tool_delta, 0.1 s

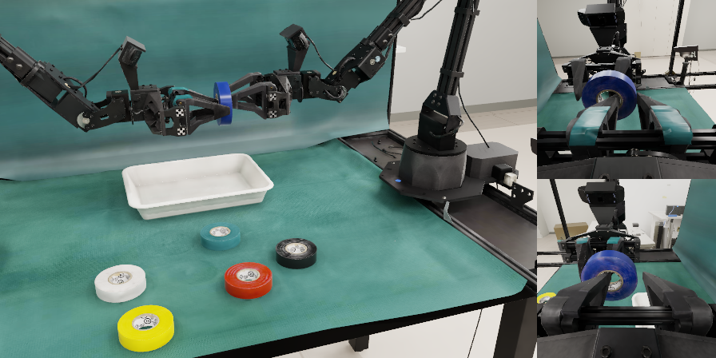R -79 235 917, -97 1 -26, -26 1 97, 40. L -82 238 866, 97 0 26, 26 1 -97, 24. Camera 480, 0 39 92, 100 1 0

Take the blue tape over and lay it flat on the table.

R499500499500500500495 L500500500500500500476
